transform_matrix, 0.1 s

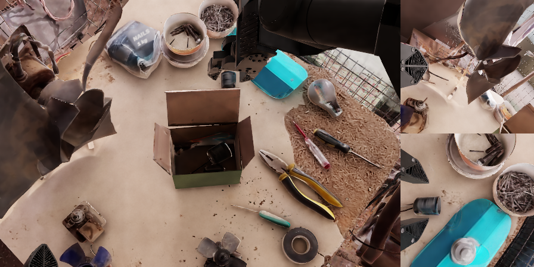R 589 -85 60, 24 10 -97, -18 -97 -14, 53. L 259 298 167, 96 5 -26, -15 -71 -69, 0. Camera 168 54 831, 36 -6 -93, -16 -99 0
right matrix: 0.955 -0.180 0.236 0.589 -0.207 -0.973 0.099 -0.085 0.211 -0.144 -0.967 0.060; gripper: 0.053
left matrix: 0.218 -0.153 0.964 0.259 -0.706 -0.706 0.048 0.298 0.673 -0.691 -0.262 0.167; gripper: 0.000

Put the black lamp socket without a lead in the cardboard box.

right matrix: 0.956 -0.172 0.240 0.587 -0.200 -0.975 0.099 -0.085 0.216 -0.143 -0.966 0.030; gripper: 0.054
left matrix: 0.218 -0.152 0.964 0.259 -0.706 -0.707 0.048 0.298 0.674 -0.691 -0.262 0.167
